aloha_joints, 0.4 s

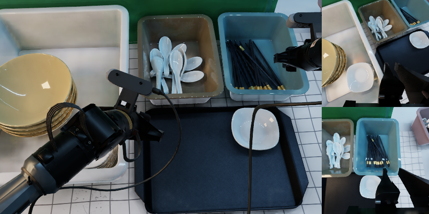R joints -7 103 -94 2 55 -3, 467 -324 193, 50 -1 -86, -3 -100 0, 34. L joints -43 87 -76 15 52 -23, 321 55 208, 51 -21 -83, -43 -90 -3, 21. Camera 13 20 790, 50 -3 -87, -5 -100 0
[-0.743, 1.515, -1.328, 0.263, 0.902, -0.409, 0.21, -0.125, 1.801, -1.638, 0.039, 0.963, -0.045, 0.34]

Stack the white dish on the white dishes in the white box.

[-0.892, 1.748, -1.379, 0.198, 0.595, -0.965, 0.21, -0.142, 1.762, -1.608, 0.061, 0.949, -0.076, 0.34]
